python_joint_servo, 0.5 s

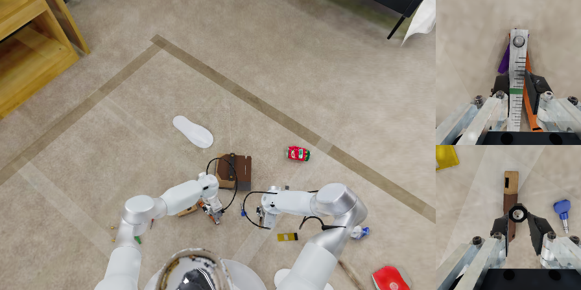R joints 26 53 -119 87 -27 12 -25, 373 -279 82, 0 1 -100, 17 99 1, 21. L joints 4 -86 73 -48 13 -16 58, 395 -40 30, -21 -10 -97, -45 89 0, 18. Camera 80 -30 1531, 43 -2 -90, -1 -100 2
right.servo_j([0.451, 0.920, -2.070, 1.514, -0.473, 0.207, -0.438])
right.gripper.move(0.021)
left.servo_j([0.062, -1.497, 1.266, -0.842, 0.229, -0.271, 1.020])
left.gripper.move(0.018)

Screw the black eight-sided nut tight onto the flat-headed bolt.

right.gripper.move(0.000)
left.servo_j([0.100, -1.429, 1.194, -0.918, 0.204, -0.110, 1.014])
left.gripper.move(0.015)
